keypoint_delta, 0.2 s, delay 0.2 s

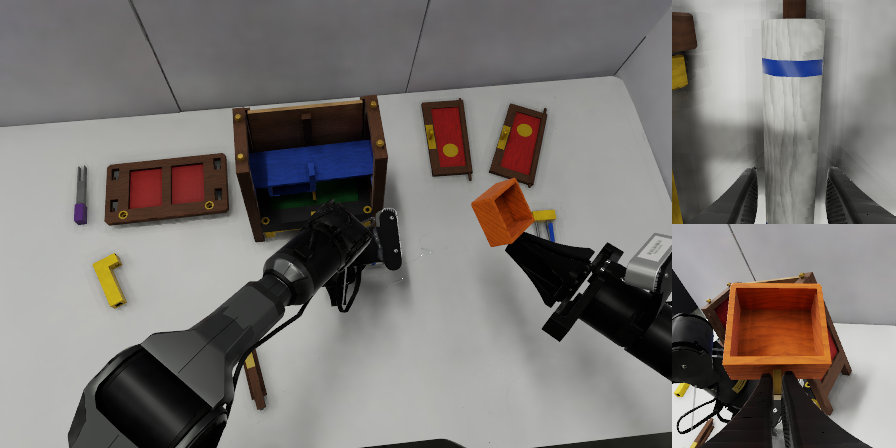R 198 497 174, -73 18 66, 67 40 63, 4. L 0 742 238, -2 98 18, 10 18 -98, 35. Camera 760, 0 93 37, 100 -1 0

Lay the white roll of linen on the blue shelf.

R500500500503502503497499497 L499500501496495533503508464
